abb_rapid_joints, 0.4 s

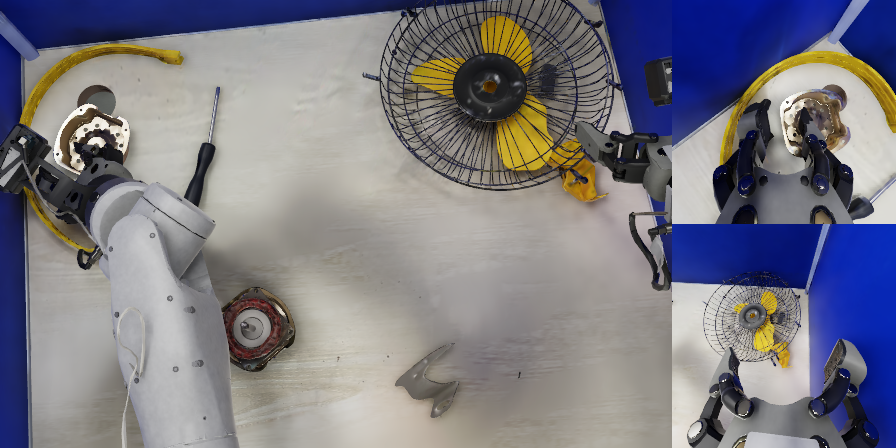R joints -89 -79 94 -126 -76 -3 64, 454 -254 187, 79 11 -60, 13 -99 -1, 121. L joints 72 -103 -101 -76 89 40 -26, 502 368 22, 54 55 -63, 77 -63 11, 36. Camera 238 70 908, 18 -2 -98, -10 -100 0
T_ROB_R: MoveAbsJ [-89.2,-78.9,93.7,-125.8,-75.9,-2.5,64.5], vmax, fine, tool0;
T_ROB_R: g_MoveTo 120.6;
T_ROB_L: MoveAbsJ [71.6,-102.6,-101.3,-76.5,89.0,40.2,-26.1], vmax, fine, tool0;
T_ROB_L: g_MoveTo 35.9;

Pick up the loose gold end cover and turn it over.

T_ROB_L: MoveAbsJ [71.4,-102.6,-101.3,-76.2,89.0,40.3,-26.6], vmax, fine, tool0;
T_ROB_L: g_MoveTo 0.0;
